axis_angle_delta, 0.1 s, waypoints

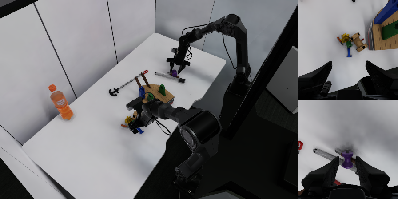R 370 -252 36, 10 19 -98, -83 -52 -19, 44. L 285 215 108, 32 -10 -94, -30 -95 0, 99. Camera -38 620 937, 36 -51 -78, -82 -57 0

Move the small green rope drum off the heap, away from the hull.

right position: -0.2 0.5 -0.8; rotation: 0.60 0.31 0.74 0.5; gripper: 4.5
left position: 0.0 0.0 -0.1; rotation: 0.26 -0.04 -0.96 0.1
